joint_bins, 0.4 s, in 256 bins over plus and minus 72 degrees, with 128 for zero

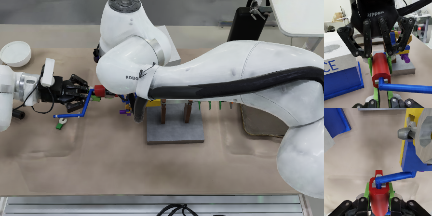R joints 29 27 22 -89 -1 124 138, 472 145 140, -1 24 -97, -100 -4 0, 31. L joints -52 14 56 -137 -88 91 147, 470 189 116, 4 -97 -24, -100 -4 -1, 13. Camera -13 -7 858, 51 -2 -86, -1 -100 2

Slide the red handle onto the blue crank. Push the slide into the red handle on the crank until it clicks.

128 128 128 128 128 128 128 1 129 128 128 128 129 127 128 0
